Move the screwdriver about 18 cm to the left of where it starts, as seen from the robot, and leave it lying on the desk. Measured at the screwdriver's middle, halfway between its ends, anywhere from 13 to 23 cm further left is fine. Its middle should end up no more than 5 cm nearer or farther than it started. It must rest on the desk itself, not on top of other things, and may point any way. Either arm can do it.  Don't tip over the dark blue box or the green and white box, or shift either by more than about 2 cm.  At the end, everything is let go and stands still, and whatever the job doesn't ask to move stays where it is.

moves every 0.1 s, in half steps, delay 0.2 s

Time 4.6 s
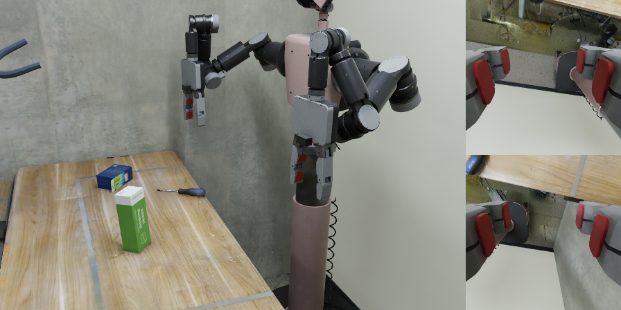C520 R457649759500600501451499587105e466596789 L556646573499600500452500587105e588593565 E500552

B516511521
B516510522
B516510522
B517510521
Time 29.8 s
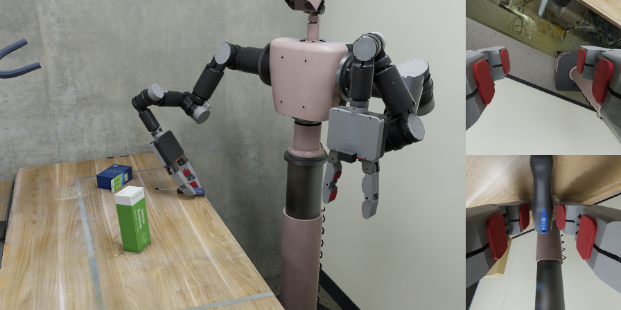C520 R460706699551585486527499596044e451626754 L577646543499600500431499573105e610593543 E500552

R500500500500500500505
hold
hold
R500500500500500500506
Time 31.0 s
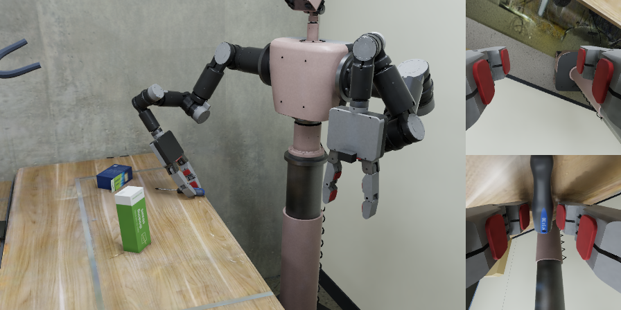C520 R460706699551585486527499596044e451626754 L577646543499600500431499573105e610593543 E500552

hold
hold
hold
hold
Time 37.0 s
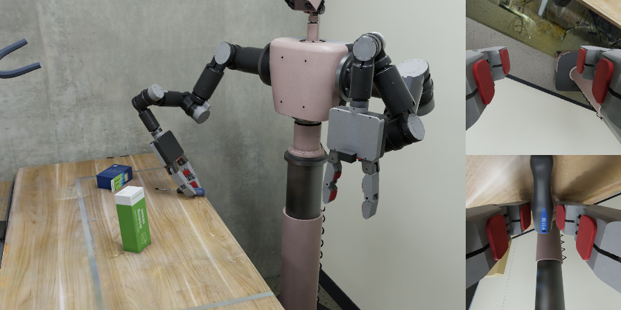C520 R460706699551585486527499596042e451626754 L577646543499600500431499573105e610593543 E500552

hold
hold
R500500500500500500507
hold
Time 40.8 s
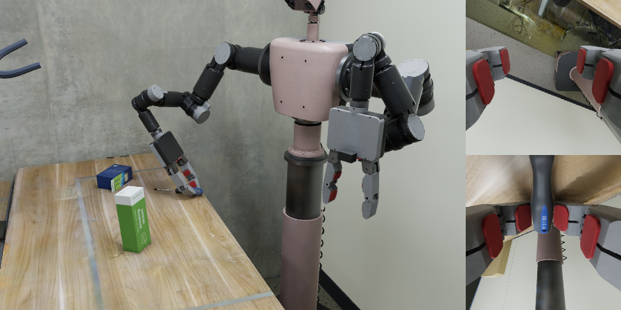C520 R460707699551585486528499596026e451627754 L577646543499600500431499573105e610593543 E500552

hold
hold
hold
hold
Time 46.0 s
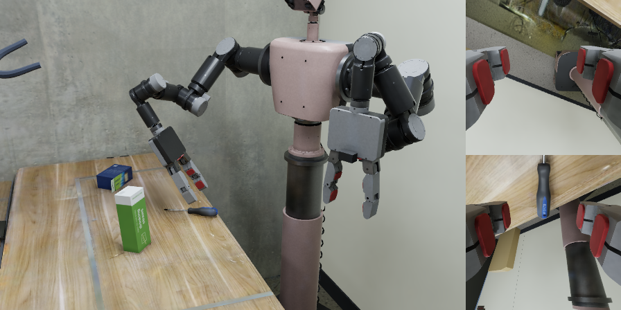C520 R467689656551585486527500596106e448612719 L577646543499600500431499572106e610593543 E500552

hold
hold
hold
hold
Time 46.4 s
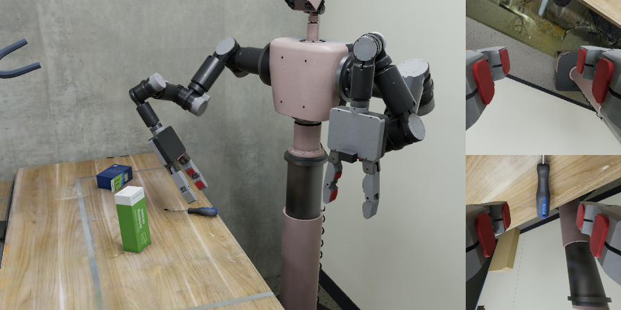C520 R467689657551585486527500596106e448612719 L577646543499600500431499572106e610593543 E500552

hold
hold
hold
hold
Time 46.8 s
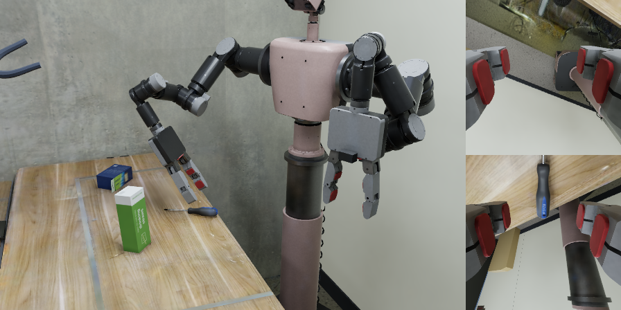C520 R467689657551585486527500596106e448612719 L577646543499600500431499572106e610593543 E500552

hold
hold
hold
hold
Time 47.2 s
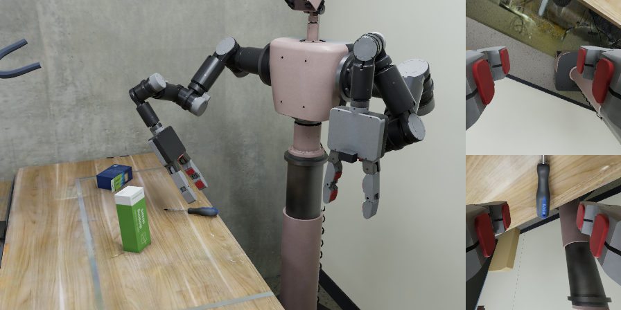C520 R467689657551585486527500596106e448612719 L577646543499600500431499572106e610593543 E500552

done
